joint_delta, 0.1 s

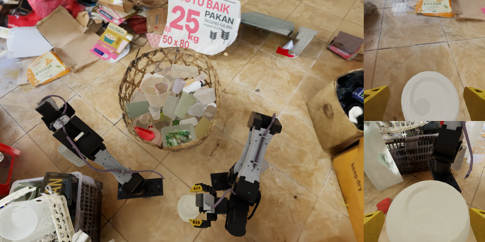R joints 154 48 25 -30 63 48, -104 -8 354, 12 92 -37, 99 -13 1, 93. L joints 48 119 80 3 9 6, 396 628 294, 64 49 -59, 61 -79 0, 81. Camera -168 29 1166, 47 -3 -88, -8 -100 -1

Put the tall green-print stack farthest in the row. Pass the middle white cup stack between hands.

R493498495510483487501 L500509485511502501499
